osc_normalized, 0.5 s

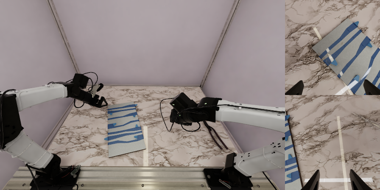R 242 -183 146, 57 12 -81, -9 -98 -20, 50. L 368 268 138, 44 -43 -79, -49 -85 19, 94. Camera -160 7 647, 77 -1 -64, 0 -100 2

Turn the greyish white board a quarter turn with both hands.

[-0.188, 0.273, -0.064, -0.015, 0.121, 0.007, 0.18, 0.086, -0.059, -0.069, 0.049, 0.044, -0.226, -1.00]
